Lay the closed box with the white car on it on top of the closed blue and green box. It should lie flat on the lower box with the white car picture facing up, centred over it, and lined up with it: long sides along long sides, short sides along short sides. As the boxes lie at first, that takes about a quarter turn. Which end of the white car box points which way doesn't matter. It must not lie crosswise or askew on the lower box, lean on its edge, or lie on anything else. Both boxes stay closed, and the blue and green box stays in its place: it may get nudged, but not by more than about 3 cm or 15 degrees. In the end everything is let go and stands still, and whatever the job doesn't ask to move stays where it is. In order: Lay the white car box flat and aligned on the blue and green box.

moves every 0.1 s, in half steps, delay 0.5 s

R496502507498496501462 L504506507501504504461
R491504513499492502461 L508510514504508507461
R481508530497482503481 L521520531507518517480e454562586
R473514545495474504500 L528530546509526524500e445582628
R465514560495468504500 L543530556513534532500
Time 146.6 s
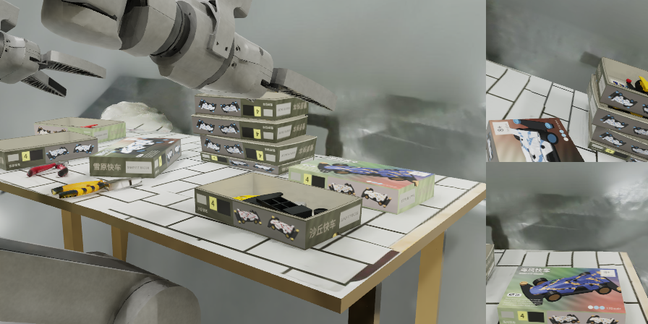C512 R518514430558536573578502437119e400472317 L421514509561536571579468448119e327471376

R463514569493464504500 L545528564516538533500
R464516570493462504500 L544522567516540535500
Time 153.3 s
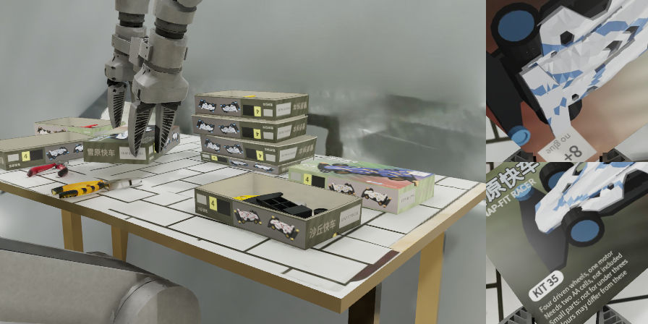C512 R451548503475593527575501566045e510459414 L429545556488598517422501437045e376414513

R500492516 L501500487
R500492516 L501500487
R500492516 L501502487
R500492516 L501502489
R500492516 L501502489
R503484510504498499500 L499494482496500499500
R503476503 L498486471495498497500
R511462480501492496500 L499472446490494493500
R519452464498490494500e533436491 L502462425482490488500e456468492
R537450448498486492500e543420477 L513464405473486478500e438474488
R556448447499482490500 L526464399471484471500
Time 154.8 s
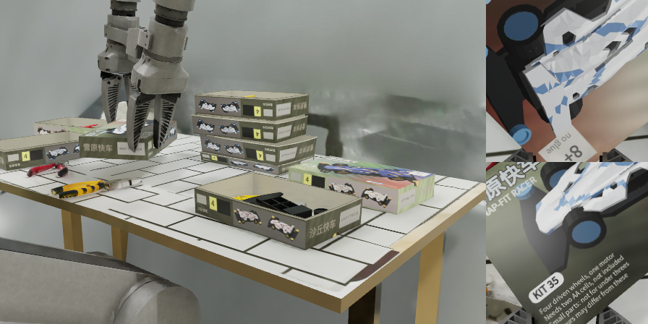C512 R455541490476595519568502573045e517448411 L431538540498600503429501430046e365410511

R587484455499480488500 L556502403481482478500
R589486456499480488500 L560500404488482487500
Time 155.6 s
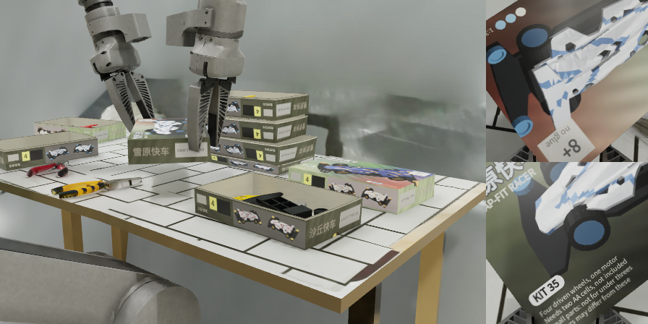C512 R490538463489599505545501589046e530428389 L453536504535592482453501412046e352416510

R589496485500482492500 L574506429496488501500
R593492490499482490500 L582500435498488501500
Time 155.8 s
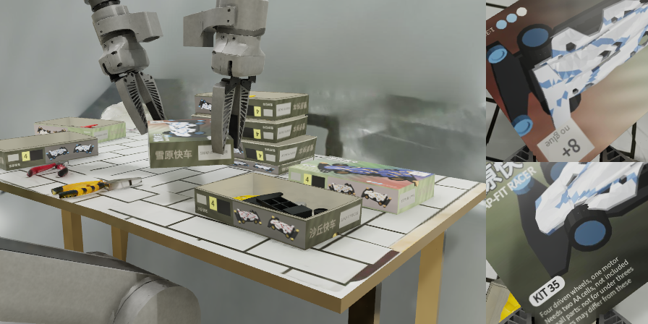C512 R498538459492600503541501591046e530425385 L459536499536592484458501409046e356416511

R599492497501482487500 L588498442498486501500
R602494500501480487500 L594496444498486501500e599520489
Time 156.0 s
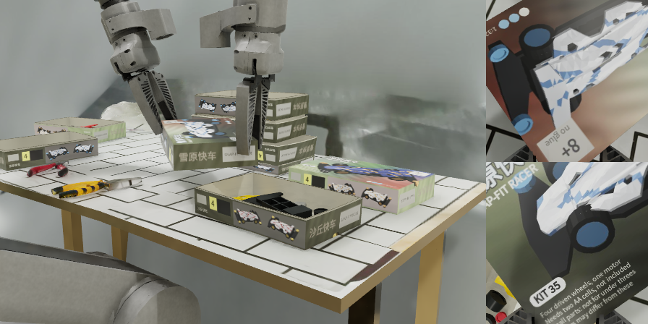C512 R508537456496600501534501594046e531424380 L466536493537592488464502407046e364417513

R604494506499480488500 L601494453499486498500e599522482
R601494513499480490500 L598498458498484501500
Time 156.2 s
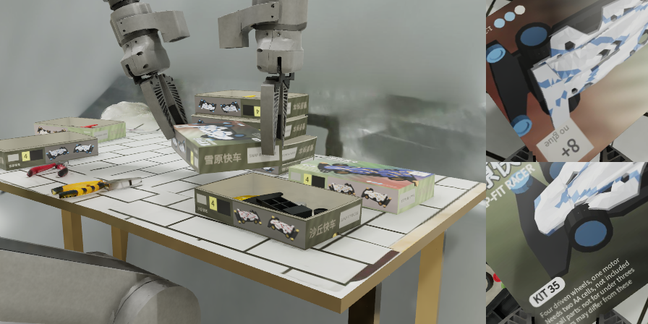C512 R517537453499600499529501596046e532424377 L473537488537592489469501405046e372419514

R602498521501480489500 L603496467498484501500
R598502524499480488500 L606492478499484498500
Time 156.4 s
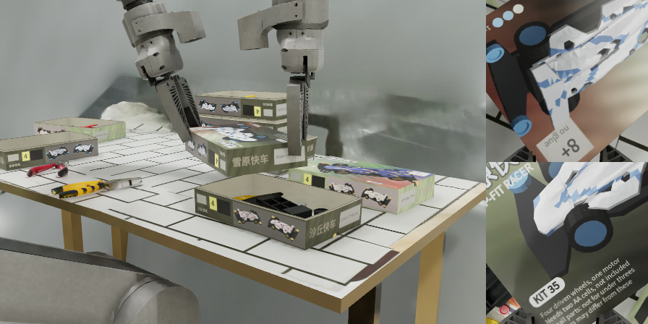C512 R531537452505600499521500598046e532423374 L483537482536593492477501403046e385420513

R594504538499480488500e495504543 L604492492498484501500
R591504549499480490500 L600492501498482501500
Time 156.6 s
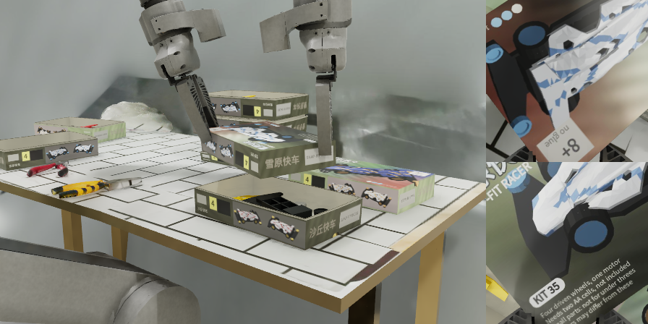C512 R539536452509600499516500599046e532423374 L490537480536593494481501402046e392421512

R578506557501482489500 L587496507499484502500e575510448
R566512558502482491500 L577502514499486502500e568510446
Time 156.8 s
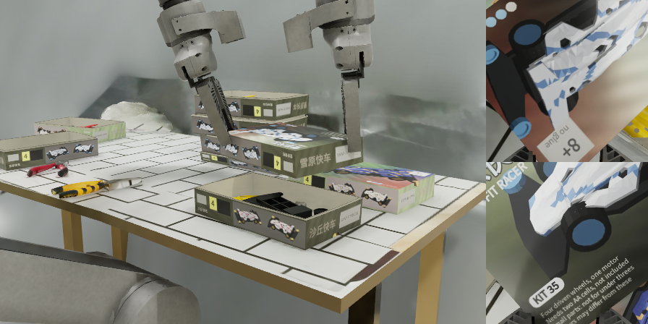C512 R550536454513599500509499600046e532424375 L499537477535594496487501401046e402422509

R543522550500486494500 L557514511499490502500
R528530542501488496500 L544520510500494500500
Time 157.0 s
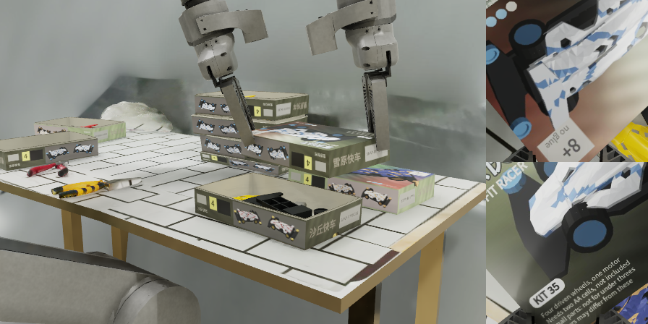C512 R561536457518598500503500600046e531424378 L508537478535594499494501400046e411422504

R511528530499492498500 L528518503500496500500
R500522521 L518514497
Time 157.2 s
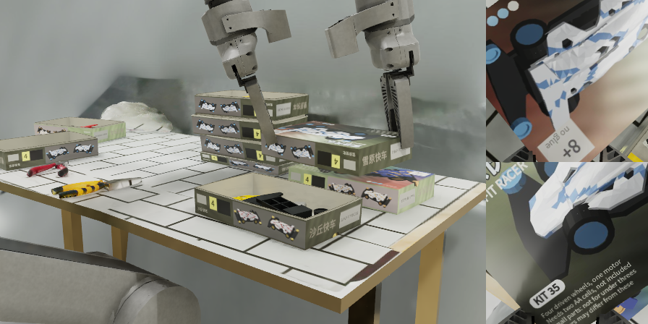C512 R571535462522597501497500600046e531426384 L517536479534594501500501400046e418422499

R494520516500496500500 L513512496
R492520515 L513512496
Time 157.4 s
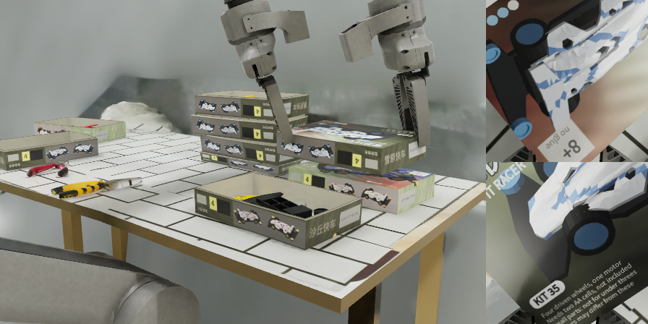C512 R578537468526597503492500600046e529430390 L523539482532595502505501400046e425423493

R493518512 L509512495498498499500
R494518510 L507510494
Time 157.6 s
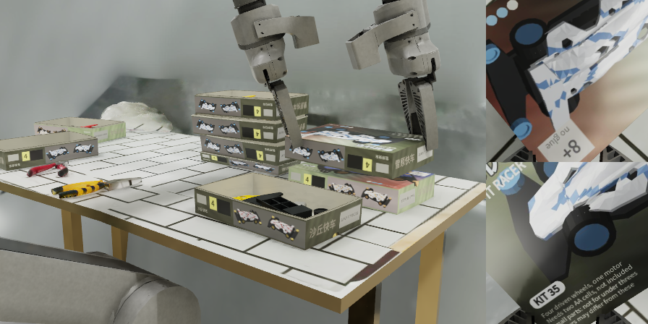C512 R580539469527596503490500600046e529432392 L525540483532595503507501400046e427424491

R496512509 L503504495
R498506507 L499500496
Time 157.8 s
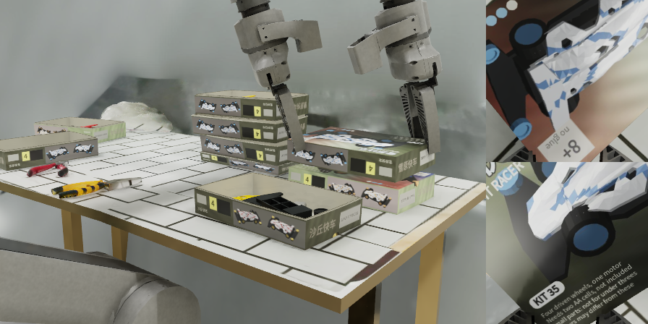C512 R581541470527596502490501599046e528433394 L526542483531595503507501400046e428425490

R497504505 L501498496
R497502505 L503498497
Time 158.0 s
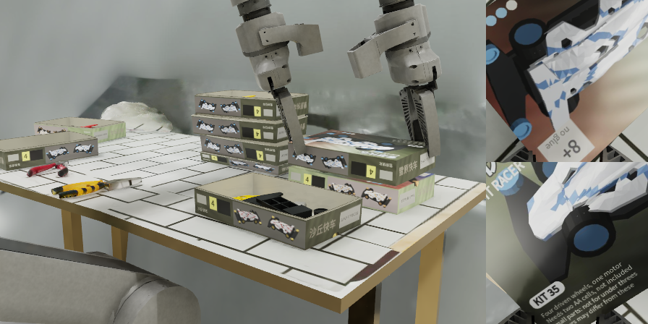C512 R581542471527596502490501599046e528434395 L526543484531595503507501400046e429426489

R495502505 L503498497
R495502504 L503498497
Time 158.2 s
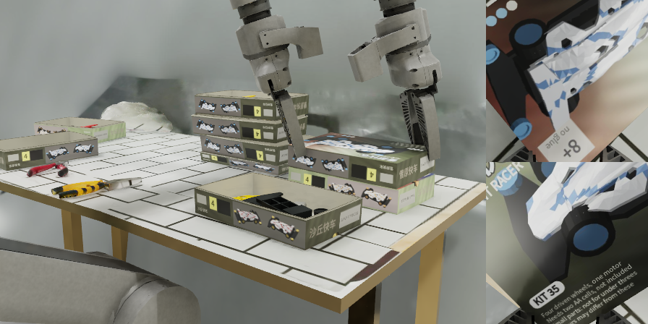C512 R582543471527596503489500599046e527436395 L526544483531595503507501400046e428426490

R495502504 L505498496
R495502504 L503498497
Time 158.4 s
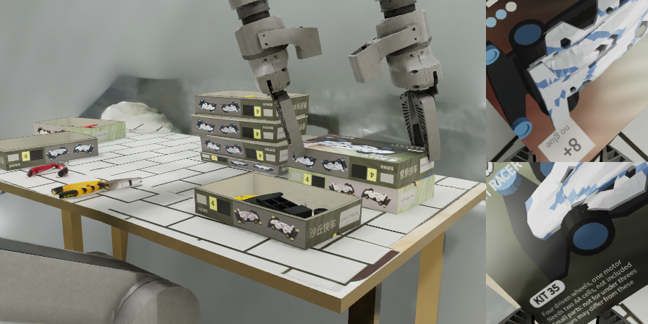C512 R582544471527596503489500599046e527436395 L525544483531595503507501400046e428426490

R497502503 L503498497
L503498497
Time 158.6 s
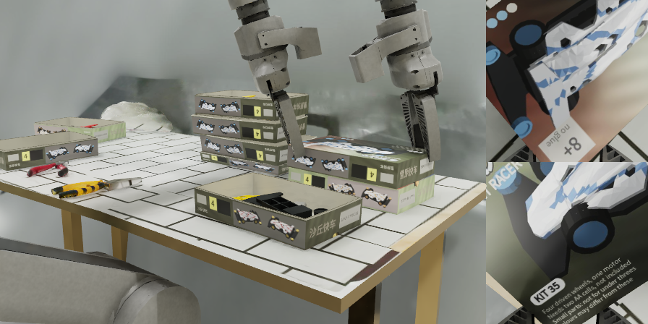C512 R582544471527596503489500599046e527436396 L525544483531595503507501400046e428426490

hold
hold
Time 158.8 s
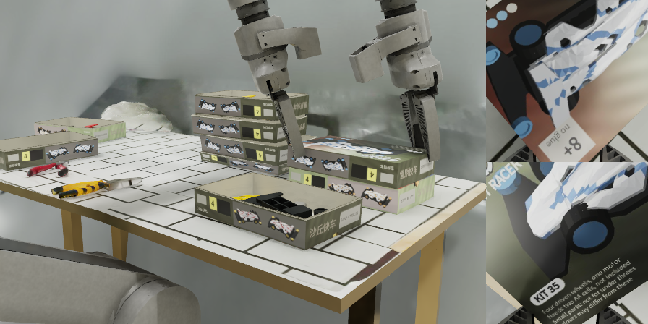C512 R582544471527596503489500599046e527436396 L525544483532595503508500400046e428426490

R506500500502498499523 L496498499500500500523
R512498499502498499523 L488498501500500500523
